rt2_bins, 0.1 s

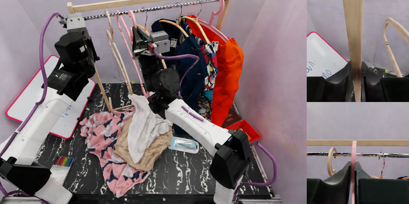R 428 18 552, 63 26 73, 39 -92 -2, 6. L 481 225 457, 95 31 -1, 31 -95 -1, 12. Camera -55 -43 788, 63 2 -78, 1 -100 -1

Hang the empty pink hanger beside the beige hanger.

0 130 129 128 128 128 128 255 128 128 128 129 128 128 255
